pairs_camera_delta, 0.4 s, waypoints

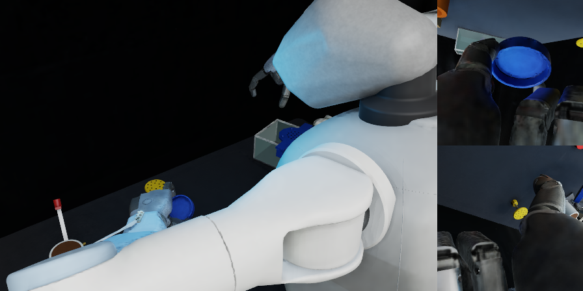R 149 -129 1102, -4 92 38, 54 34 -77, 95, tips -67 -39 198, -70 -150 199, -27 -76 98, -7 -80 92, 11 -87 83. L -96 152 932, 23 34 91, -55 -73 41, 60, tips -55 62 200, -56 136 200, -22 76 100, -3 78 94, 16 85 83. Camera 797, 0 -84 -55

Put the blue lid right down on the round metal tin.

R: position x=+0 y=+0 z=+0 thumb thumb_x=+0 thumb_y=+0 thumb_z=+0 | L: position x=+44 y=-60 z=+27 rotation rx=+11.5 ry=+4.1 rz=-14.1 grip=-15 thumb thumb_x=+0 thumb_y=+0 thumb_z=+0 index index_x=+0 index_y=-1 index_z=+0
